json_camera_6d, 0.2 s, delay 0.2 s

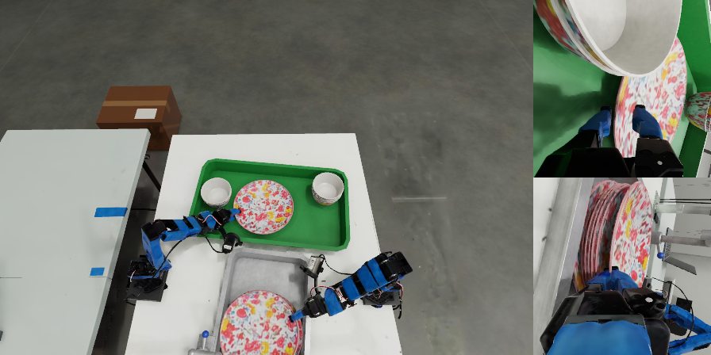R 71 370 768, -83 51 21, -42 -34 -84, 2. L -109 126 979, 59 -8 81, 56 -68 -47, 27. Camera 934, -1 -53 -85
{"right": {"position": [0.071, 0.370, 0.768], "rotation": [0.359, 0.790, -0.497, -0.418, -0.340, -0.842], "gripper": 0.002}, "left": {"position": [-0.109, 0.126, 0.979], "rotation": [-0.582, -0.732, 0.353, 0.563, -0.677, -0.475], "gripper": 0.027}}

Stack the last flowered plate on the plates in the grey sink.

{"right": {"position": [0.072, 0.372, 0.774], "rotation": [0.359, 0.790, -0.497, -0.501, -0.286, -0.817], "gripper": 0.030}, "left": {"position": [-0.098, 0.125, 0.982], "rotation": [-0.577, -0.737, 0.351, 0.539, -0.667, -0.515], "gripper": 0.000}}
